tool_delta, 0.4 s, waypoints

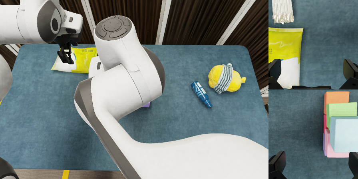R -34 567 232, 2 100 2, 3 -2 100, 85. L -265 596 422, 0 100 0, -3 0 -100, 85. Camera 858, -1 92 39, 100 1 0

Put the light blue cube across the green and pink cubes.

R502486495502502499500 L500500500500500500501
